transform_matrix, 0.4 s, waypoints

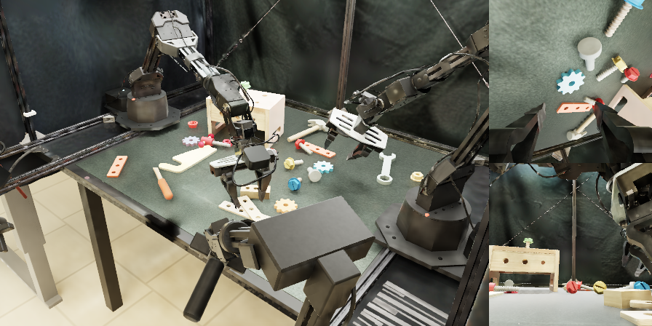R 110 -177 72, 20 56 -81, -47 78 42, 57. L -158 -104 27, -13 -30 -95, 91 -42 1, 53. Camera -792 -642 604, 65 57 -50, 65 -76 -1
right matrix: -0.863 -0.467 0.196 0.110 -0.294 0.777 0.556 -0.177 -0.412 0.422 -0.808 0.072; gripper: 0.057
left matrix: 0.403 0.906 -0.127 -0.158 0.856 -0.423 -0.299 -0.104 -0.324 0.012 -0.946 0.027; gripper: 0.053

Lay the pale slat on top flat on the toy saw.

left matrix: 0.411 0.903 -0.125 -0.157 0.860 -0.429 -0.276 -0.098 -0.303 0.006 -0.953 -0.003; gripper: 0.052
